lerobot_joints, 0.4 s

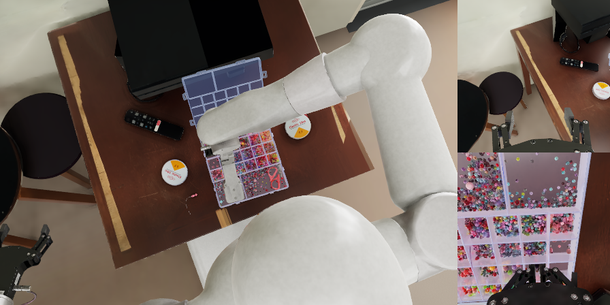R joints 87 9 -122 -94 -5 2 57, 311 11 11, 0 0 -100, 8 100 0, 5. L joints 52 32 -77 -126 -31 44 -69, 256 433 284, 75 -30 -59, -37 -93 -1, 71. Camera 132 61 1108, 15 -6 -99, -36 -93 0
{"right_j1.pos": 87.3, "right_j2.pos": 9.4, "right_j3.pos": -121.7, "right_j4.pos": -94.2, "right_j5.pos": -4.7, "right_j6.pos": 1.5, "right_j7.pos": 57.2, "right_grip.pos": 7, "left_j1.pos": 51.6, "left_j2.pos": 31.7, "left_j3.pos": -77.2, "left_j4.pos": -125.5, "left_j5.pos": -30.7, "left_j6.pos": 44.4, "left_j7.pos": -68.8, "left_grip.pos": 100}

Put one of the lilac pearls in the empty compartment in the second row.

{"right_j1.pos": 89.8, "right_j2.pos": 10.5, "right_j3.pos": -120.2, "right_j4.pos": -96.4, "right_j5.pos": -2.9, "right_j6.pos": 1.2, "right_j7.pos": 59.2, "right_grip.pos": 0, "left_j1.pos": 51.6, "left_j2.pos": 31.7, "left_j3.pos": -77.2, "left_j4.pos": -125.5, "left_j5.pos": -30.7, "left_j6.pos": 44.4, "left_j7.pos": -68.8, "left_grip.pos": 100}
